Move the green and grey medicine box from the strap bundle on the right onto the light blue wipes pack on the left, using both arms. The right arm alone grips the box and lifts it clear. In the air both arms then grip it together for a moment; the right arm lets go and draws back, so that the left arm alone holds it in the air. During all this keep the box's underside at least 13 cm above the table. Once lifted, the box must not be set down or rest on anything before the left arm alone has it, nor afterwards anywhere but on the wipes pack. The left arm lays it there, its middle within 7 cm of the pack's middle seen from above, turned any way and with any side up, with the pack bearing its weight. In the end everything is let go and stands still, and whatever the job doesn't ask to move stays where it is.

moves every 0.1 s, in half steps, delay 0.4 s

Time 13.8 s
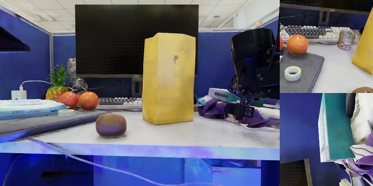C502 R575505364548508588484599499082 L440488323536503593593486465090

R509502523
R507502522
R506504518
R504504517
R505504515
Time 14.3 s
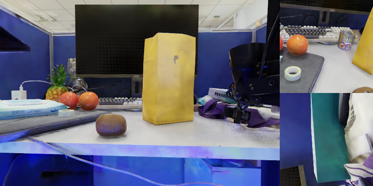C502 R579508371547508588483599500082 L440488323536503593593486465090

R505504515
R505504512
R505504512
R501502508500500500460
R499502504500500500460
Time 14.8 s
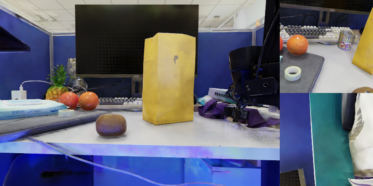C502 R580508375547508588483599500082 L440488323536503593593486465090

R502500501500500500460
R502496501500500500460
R502496501500500500465
R502494501503500500470
R502494501503500500470
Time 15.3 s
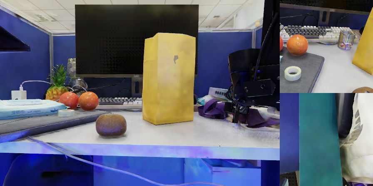C502 R581509376547509588483599499036 L440488323536503593593486465090

R500494503503500500470
R499494502
R499496502
R500496500
hold
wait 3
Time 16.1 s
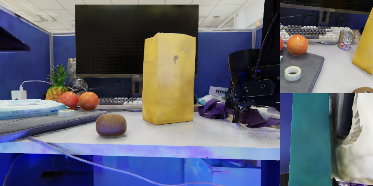C502 R581509376547509588483599499031 L440488323536503593593486465090

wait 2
R498486499
R500470497
R499444492
R497430485
R496420468
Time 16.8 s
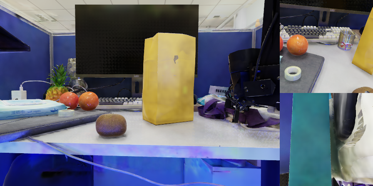C502 R581509376547508588483599500031 L440488323536503593593486465090

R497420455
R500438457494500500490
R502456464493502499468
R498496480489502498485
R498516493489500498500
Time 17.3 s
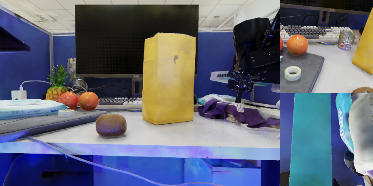C502 R580487370546505589483598503024 L440488323536503593593486465090

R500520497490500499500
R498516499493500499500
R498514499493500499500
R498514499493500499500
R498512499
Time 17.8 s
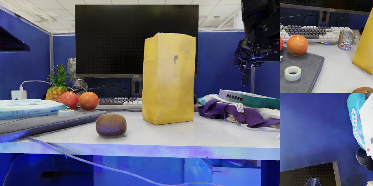C502 R580482366547506588483598503000 L440488323536503593593486465090

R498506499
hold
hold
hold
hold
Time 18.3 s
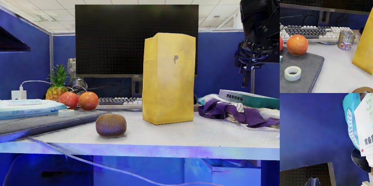C502 R580484366547508588483599500000 L440488323536503593593486465090

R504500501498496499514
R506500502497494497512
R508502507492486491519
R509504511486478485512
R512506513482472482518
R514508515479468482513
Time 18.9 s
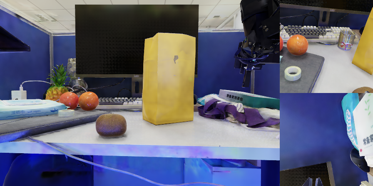C502 R581484366545509589484599498014 L440488323536503593593486465090

R513508516477464480518
R510506516479464479512
R510506516479464479518
R511506515479464479513
R512504513479464479518
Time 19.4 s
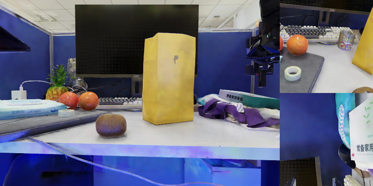C502 R586485369527518594498598481043 L440488323536503593593486465090

R511506512479462479513
R511510512480462480518
R511512512479464479513
R512510510479464479506
R513510509479464479500
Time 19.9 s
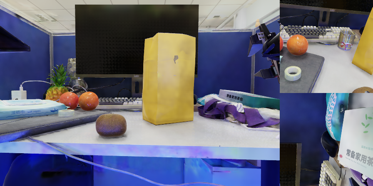C502 R590486372508530595516594469069 L440488323536503593593486465090

R513514509479464482500
R513516509479464482500
R515518507480462480500
R513518506480462480500
R513518506479464482500
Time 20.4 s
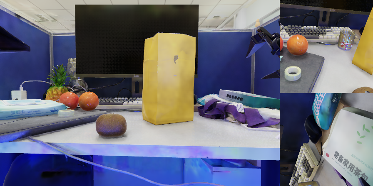C502 R595488375489546588538583461081 L440488323536503593593486465090

R515516505479464482500
R513516503479464482500
R514516502479464482500
R514516502480464483500
R514518502479464485500
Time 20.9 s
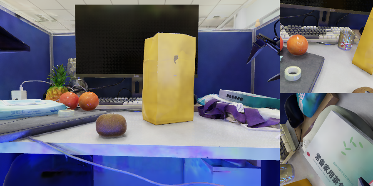C502 R600491379475565572562568461081 L440488323536503593593486465090

R508512497487476491500
R507512495487478491500
R510508501488478490500
R511510499488478490500
R504508495491486495500
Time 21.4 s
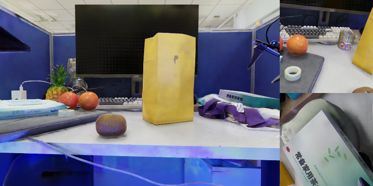C502 R604495381469577556577555468081 L440488323536503593593486465090

R504506495491486495500
R507504501490484494500
R507508501490484494500
R503508497491486495500
R501504496493488496500
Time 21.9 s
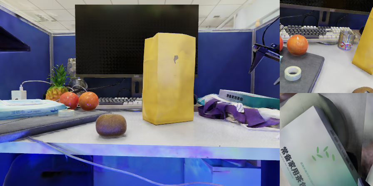C502 R607496382469584545586545475081 L440488323536503593593486465090

R498502496496492499500
R495502496
R494500498
R496500499
hold
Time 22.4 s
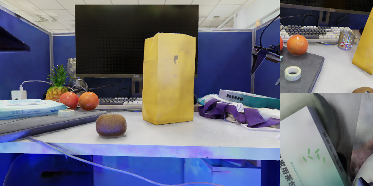C502 R609497383469587538589540480081 L440488323536503593593486465090

hold
hold
hold
hold
hold
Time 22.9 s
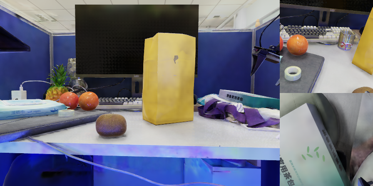C502 R608497382469587537589540480081 L440488323536503593593486465090

hold
R496510502
R492520506
R484534513
R479540519502500501500
R477542520
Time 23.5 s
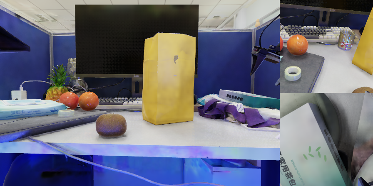C502 R608498382468587537589541481081 L440488323536503593593486465090

R479542521
R476536516
R475528513
R478508505
R479488497
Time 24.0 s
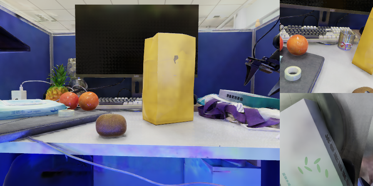C502 R602509385466587536589542482081 L440488323536503593593486465090

R472482492
R468478491
R474476493
R481478494
R494470495
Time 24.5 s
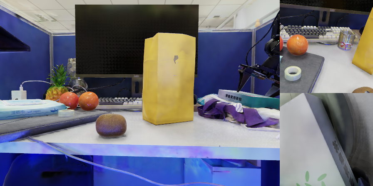C502 R596511384467587536589542481081 L440488323536503593593486465090

R502460494
R512432489
R517410483
R517418480
R511438481
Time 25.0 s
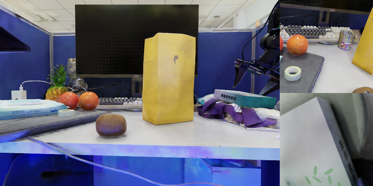C502 R594505383467587536589542481081 L440488323536503593593486465090

R505470485
R501492493
R500502497
hold
hold
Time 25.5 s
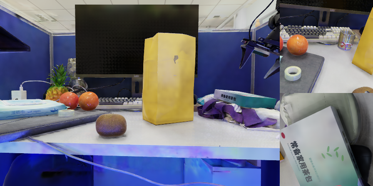C502 R597490381467587538589542481081 L440488323536503593593486465090

hold
R498500496503502503500
R497502495505506504500
R491498492512516508500
R488492492516522512500
R487492494522530514500
R487494491525534517500
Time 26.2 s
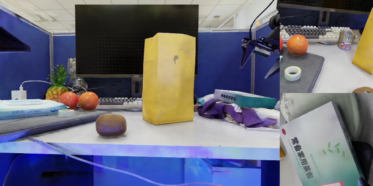C502 R596492379466586538587544479081 L440488323536503593593486465090

R487492491527536518500
R485490493527536518500
R485492493526538519500
R485492493526538519500
R485492493526536519500
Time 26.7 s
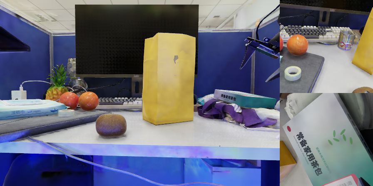C502 R592493374467576555576556468081 L440488323536503593593486465090

R488492492527538518500
R489492491527538518500
R489490491527538518500
R489490491527538518500
R489492491527540518500
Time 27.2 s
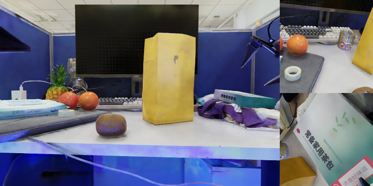C502 R587495368476560577554574459081 L440488323536503593593486465090

R491494489527540518500
R493494486528540519500
R495494488528540519500
R493492486528540519500
R495492485528540519500
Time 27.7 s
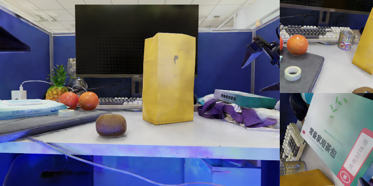C502 R582498363490545589533585460081 L440488323536503593593486465090

R496492483530542520500
R496494480529542522500
R497496479529542522500
R498494480527540521500
R500492482525534517500
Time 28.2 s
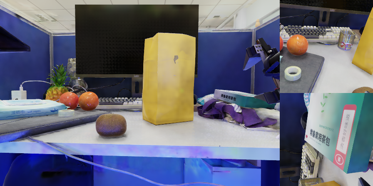C502 R578501358511530595511594469081 L440488323536503593593486465090

R502492483522530514500
R506492487515520510500
R508492488513518509500
R502496489513518509500
R499498486514520512500
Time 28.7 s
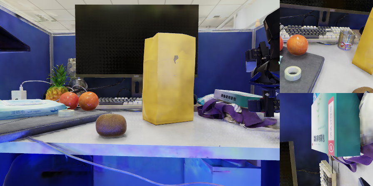C502 R575503354532518593492598484081 L440488323536503593593486465090

R503496487511516509500
R506496490510514506500
R503498490510514506500
R505496491509512505500
R508492494506508505500
